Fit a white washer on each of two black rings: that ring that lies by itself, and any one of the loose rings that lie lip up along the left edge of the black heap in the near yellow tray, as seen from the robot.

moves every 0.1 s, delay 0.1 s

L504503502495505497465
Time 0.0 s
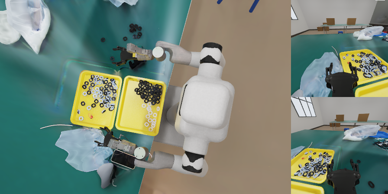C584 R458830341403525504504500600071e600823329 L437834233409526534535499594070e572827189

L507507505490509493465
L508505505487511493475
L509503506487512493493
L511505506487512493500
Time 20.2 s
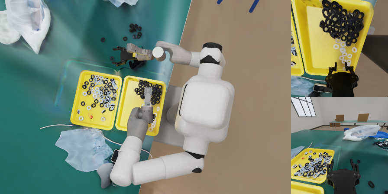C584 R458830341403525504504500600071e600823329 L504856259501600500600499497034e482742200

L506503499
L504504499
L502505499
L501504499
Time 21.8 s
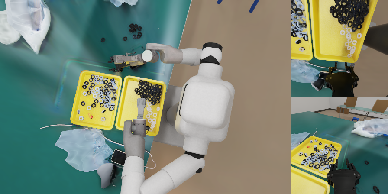C584 R452836327413549492485489598036e585825338 L494844241500600500600500498034e493733177

R496505472505493491500 L481496467500495500500
R498504469505492491500 L480495467500495500500
R499504469505492491500 L480495468500495500500
R502503468505493492500 L479495468500495500500e522512469
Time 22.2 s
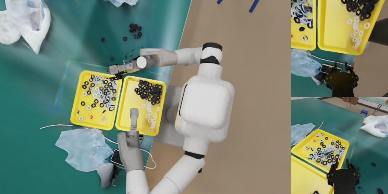C584 R452839316422562488474486595036e575825341 L487842228500600500600500503034e501733165

R504505467505492494500 L480495468500495500500e523517468
R503502478503495495500 L489497483501495500500
R504503479503496493500e459468559 L489497482501496500500
R509505474505495490500e444455571 L484496474500497500500
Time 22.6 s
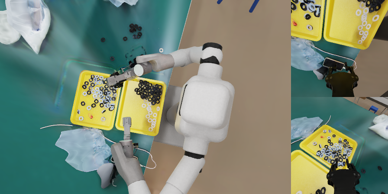C584 R453841304428568484464484592036e567824343 L480841218501600500600499508034e508737155

R516509470510492486500e435449567 L479495467500495501500e521517478
R522514470512491484500e432449552 L480496469501495500500e521521478
R527517472514490483500e435450540 L481496470501494500500
R528517475515489483500e439453527 L480495470501495501500
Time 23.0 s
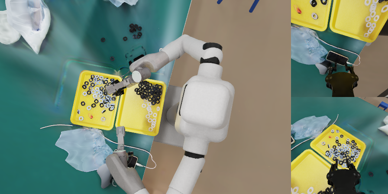C584 R457841292436574479456487589036e554815355 L473840205501600499599500513034e515742149

R526514478514488485500e445458516 L480495469501495500500
R521508481512487489500e455464508 L481496469501495500500
R512501483508489495500 L480496468500495500500
R512500482506490495500 L481496469500495500500
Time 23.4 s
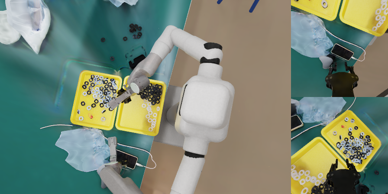C584 R467847283455587482440485578036e536802360 L465838193500600500598500518034e521747144

R520505478506488493500e469472496 L487497481500497501500e506513495
R520504478507486493500 L496499494e504513496
R511500486505490496500
R513501486504490496500e477475493
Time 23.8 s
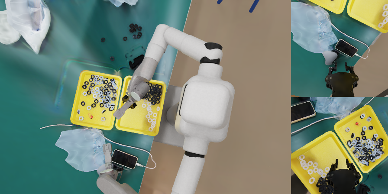C584 R476849274467593482426487566036e526793358 L461837187500600500598500521034e523750143

R523505482506486493500e472467489
R513502488505490496500
R512500489505490497500 Le501509498
R522505486506487494500e477470482 Le501510498
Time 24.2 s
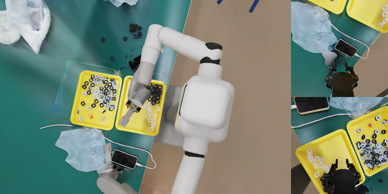C584 R483851269477596484416489554036e517784354 L461837187500600500598501521034e523751143

R529506483507483493500e473462475
R524503486508483495500
R522503488508484496500
R520504490507486496500e482468470
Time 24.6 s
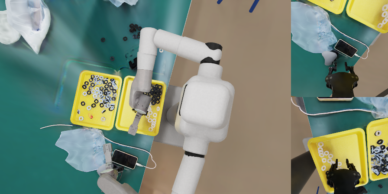C584 R495854263491599489406495534036e509773346 L462837187500600500598500522034e523752142

R514503494506489497500e487472475
R509501496505491499500
R509501496504492499500
R510502496503493498500e494483483
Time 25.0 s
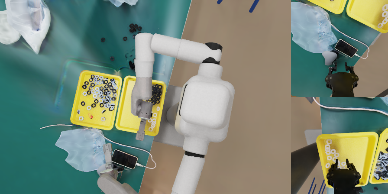C584 R502855260497600495402498519036e504764337 L462837187500600500598500521034e523753142

R507502497503495499500e495480483
R503501498503496500500
R505501498502495499500
R504501499501496499500e498482487
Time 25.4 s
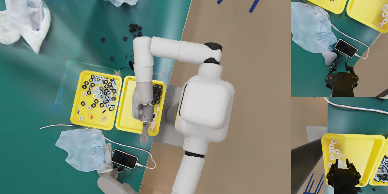C584 R505856259499600499401499512036e503759331 L462837187500600500598500522034e523753142

R503503499e498477486
R496503502
R497503502
R499502501e500495496
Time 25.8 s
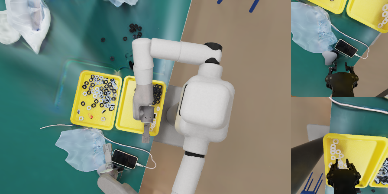C584 R506857259500600499400500509036e502754328 L462837187500600500598500522034e523753142

R500500500e500495496
hold
hold
hold
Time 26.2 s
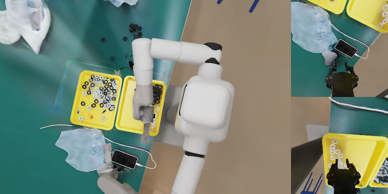C584 R506857259500600499400500509036e502753327 L462837187500600500598500522034e523753142

hold
R501507500
R502513500
R503515500
R503510500e499498492
R501508500e499496492
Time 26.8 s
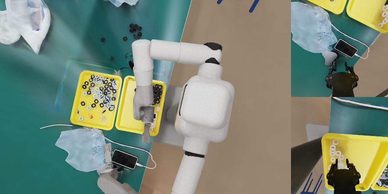C584 R507861259500600499400500509036e502755326 L462837187500600500598500522034e523753142

R498507501
R498508501
R500508500
R501506500
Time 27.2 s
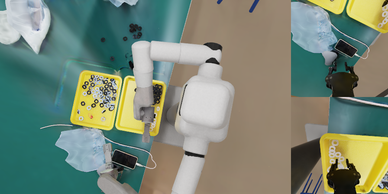C584 R506864259500600500400500509036e502755324 L462837187500600500598500522034e523753142

R501505499
R500505499
R500504500
R500503500
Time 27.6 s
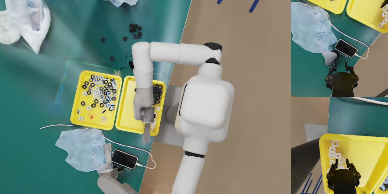C584 R506866259500600500400500509036e502756324 L462837187500600500598500522034e523753142

hold
hold
hold
hold
R500501500500500500465
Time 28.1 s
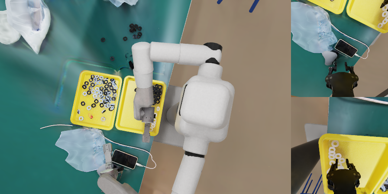C584 R506866259500600500400500509036e502756324 L462837187500600500598500522034e523753142

R500500500500500500465
R500500500500500500475
R500500500500500500475
R500500500500500500475
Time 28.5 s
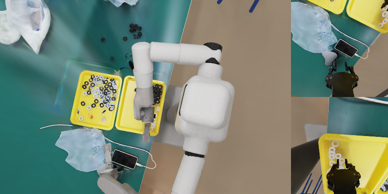C584 R506866259500600500400500509026e502756324 L462837187500600500598500522034e523753142

R500489500
R500478500
R493465507500501501490
R488458515500503501490
R481472524500505501490
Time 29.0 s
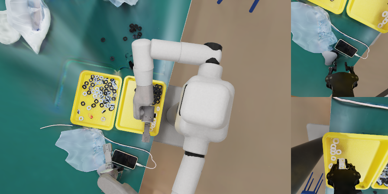C584 R506857260501600500401501510026e502751327 L462837187500600500598500522034e523753142

R478489530500505501490e507477522
R479499535501506500490e507480520
R485498523501503501490
R485498522500504501490
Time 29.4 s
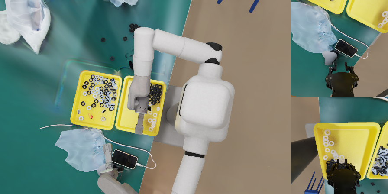C584 R499853271501600500401501517026e505742335 L462837187500600500598500522034e523753142

R484499526500504501490
R479499534501506501490e508485516
R488499521500504500490e505484505
R484498522501504501490
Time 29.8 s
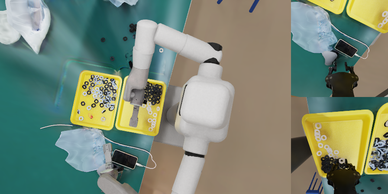C584 R494853280501600500402501522026e507739341 L462837187500600500598500522034e523753142

R481498527500504501490
R477499534500506501490
R486499521500505500490
R486499521501504500490
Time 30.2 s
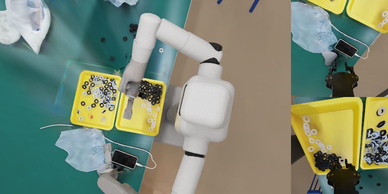C584 R487853290500600500404500527026e510736346 L462837187500600500598500522034e523753142

R483499526500504500490
R477499534500506501490
R486498522500505501490
R486498521501504501490
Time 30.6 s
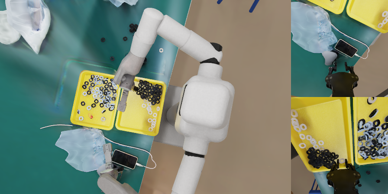C584 R481853300501600500406501533026e512735350 L462837187500600500598500522034e523753142

R483499526500505500490
R478499534500506501490e509508520
R485499522500504501490e507511518
R489500519499505500490
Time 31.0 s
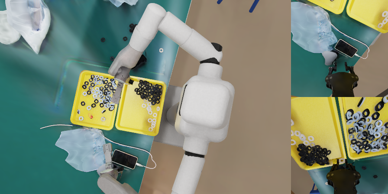C584 R475852310500600500407499538026e514736355 L462837187500600500598500522034e523753142

R485500525500505499490
R479500534501506500490
R485499521500504501490e505509512
R486499521500504501490e506512514
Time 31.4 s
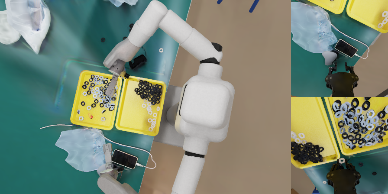C584 R469852319500600500410500543026e516738358 L462837187500600500598500522034e523753142

R485501524499506500490
R480501533500507500490
R488500521500504500490
R488500522501504500490e504510508
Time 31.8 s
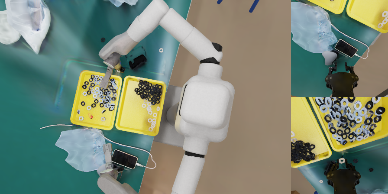C584 R463852328500600500413500549026e517741362 L462837187500600500598500522034e523753142

R484500526500504500490e504514509
R481501530499506500490
R489501520500504500490
R490503517501503501490
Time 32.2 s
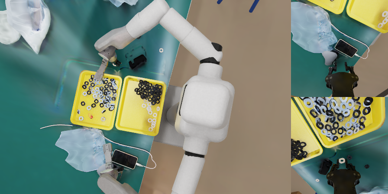C584 R457852338500600500415500553026e518744364 L462837187500600500598500522034e523753142

R491505515e501512504
R491505517e501514504
R494505512499502499490
R494504510
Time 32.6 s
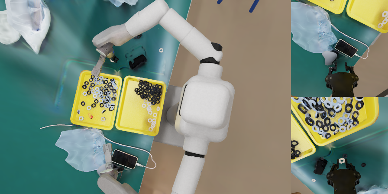C584 R454854344500600500416500555026e518747364 L462837187500600500598500522034e523753142

R494503508500502500490
R496503507
R497503507
R497502506e501508503
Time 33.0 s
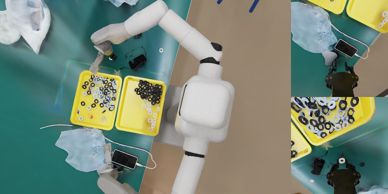C584 R452855347500600500417500556026e517749364 L462837187500600500598500522034e523753142

R498503504e502509503
R500505500
R501504500
hold
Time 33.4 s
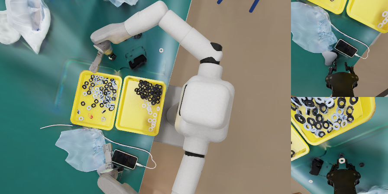C584 R451856348500600500417500556026e517751364 L462837187500600500598500522034e523753142

hold
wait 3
R501508502
R501514503
R503516503
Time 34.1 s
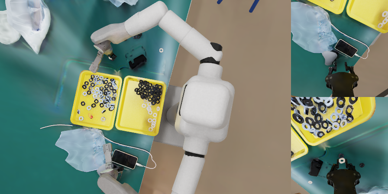C584 R451858348500600500418500557026e517752364 L462837187500600500598500522034e523753142

R502512501
R501510500
R500509500
R501508499
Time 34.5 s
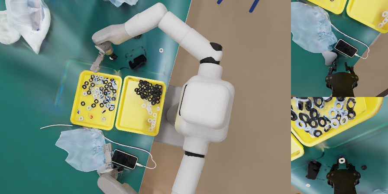C584 R451862349500600500418500557026e517755364 L462837187500600500598500522034e523753142

R500505499
R500504499
R500505499
R501506498
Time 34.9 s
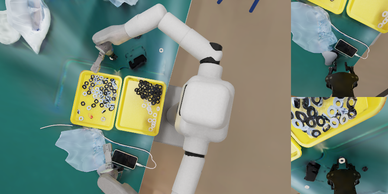C584 R451864349500600500418500557026e517757363 L462837187500600500598500522034e523753142

R501506498
R500503498
R500503499
R500503499
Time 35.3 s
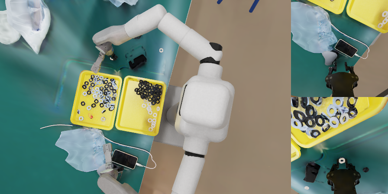C584 R452865349500600500418500557026e517757363 L462837187500600500598500522034e523753142

R500503498
R500502498
R500503498
R500503498
R500503499
R500503499
R500502498
R500502498
R500503498
R500503499
R500482498
R500462498
R497468500
R496486502
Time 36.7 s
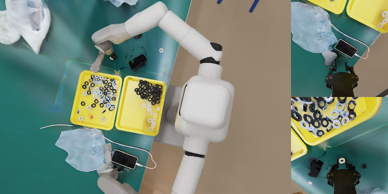C584 R452858349500600500418500557026e517753364 L462837187500600500598500522034e523753142

hold
hold
hold
hold
hold
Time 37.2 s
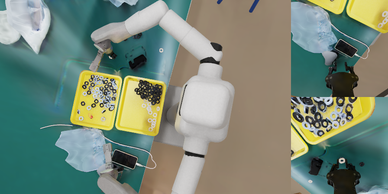C584 R451856349500600500418500557026e518751364 L462837187500600500598500522034e523753142

hold
R497493486
R493487473
R490483463
R493490477
R493495476498501502490
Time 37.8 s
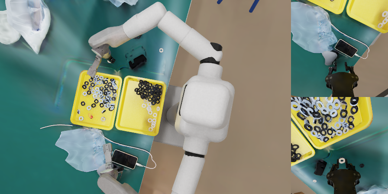C584 R449852340501600500418500557026e516750362 L462837187500600500598500522034e523753142

R491498470497503503490
R491499460496503503490
R496501474
R496502475498501501490
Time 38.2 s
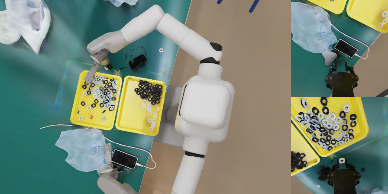C584 R446850329497600497420499560026e514751359 L462837187500600500598500522034e523753142

R493501470498502502490
R491501460496502503490
R495501475497502501490
R495502476498502501490
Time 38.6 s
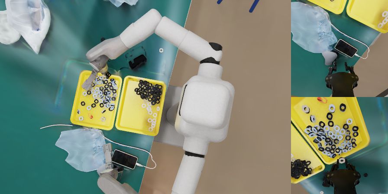C584 R443850318493600493421499562026e511754356 L462837187500600500598500522034e523753142

R492501470497503502490
R492501460496503503490
R496502476498502501490e494500488
R496503475497502501490e493498486
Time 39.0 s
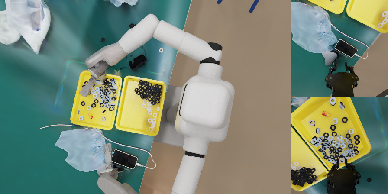C584 R441850307490599490424499565026e509758352 L462837187500600500598500522034e523753142

R490500473498503503490
R489499463497502503490
R495501475
R496502475498502501490
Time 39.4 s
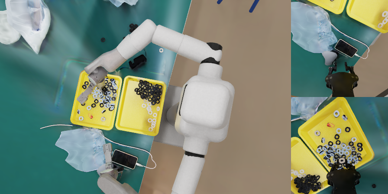C584 R438850296487598487426499567026e507759346 L462837187500600500598500522034e523753142

R493501470497504502490
R492501460496503503490e493505478
R496502474498501501490e495498483
R494501477499501502490
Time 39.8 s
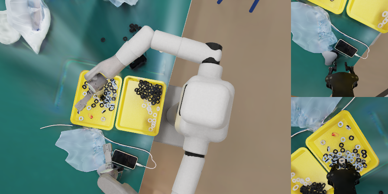C584 R435851284484597484429500570026e505761340 L462837187500600500598500522034e523753142

R490499471497503503490
R492500461496503503490
R497502474498502501490
R497510477
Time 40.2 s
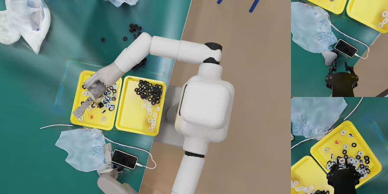C584 R432850274479596482431499573026e503763332 L462837187500600500598500522034e523753142

R495516478499501500490e497507474
R497517475e498508473
R497514481499501501490
R498509488
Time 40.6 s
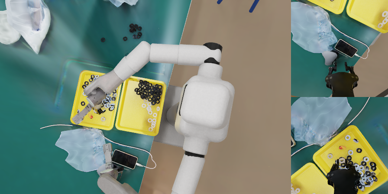C584 R430855266479596480432500573026e503766324 L462837187500600500598500522034e523753142

R501511495
R500511498
R501512500
R501510499
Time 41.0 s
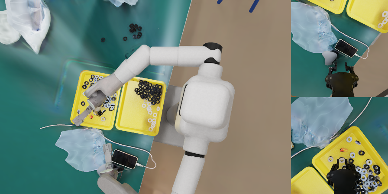C584 R430859264478595480433500574026e503769321 L462837187500600500598500522034e523753142

R501509499
R501509499
R501509499
R501508499
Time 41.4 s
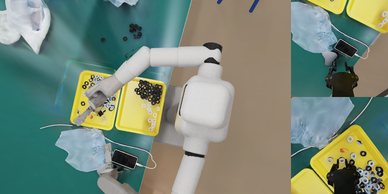C584 R430862264478595480433500574026e503770320 L462837187500600500598500522034e523753142

R501506499
R501504500
R500502500
hold
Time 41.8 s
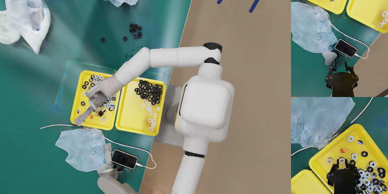C584 R430863264478595480433500574026e504771319 L462837187500600500598500522034e523753142

hold
hold
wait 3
R500500500500500500514
R500500500500500500510
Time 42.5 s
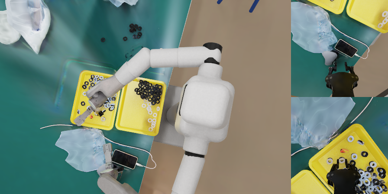C584 R430864264478595480433500574026e504771319 L462837187500600500598500522034e523753142

R500500500500500500508
hold
hold
hold
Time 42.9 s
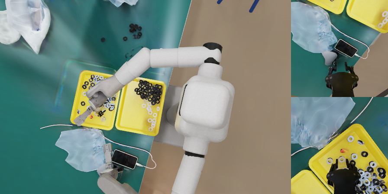C584 R430864264478595480433500574034e503771319 L462837187500600500598500522034e523753142

hold
R500485500
R500470500
R498459500
R497458501
R498474500
